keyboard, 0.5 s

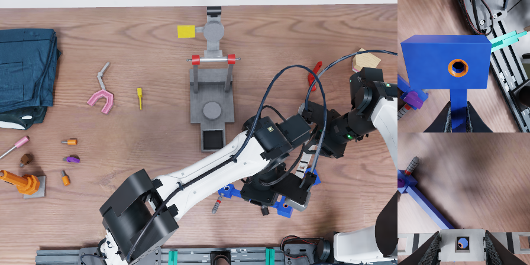R 270 782 245, -42 91 -5, 47 27 84, 34. L 152 757 107, 24 89 -38, -45 -25 -86, 11. Camera 891, 0 94 33, 100 0 0

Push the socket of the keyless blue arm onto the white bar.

R> d1 x34 L> s1 x11
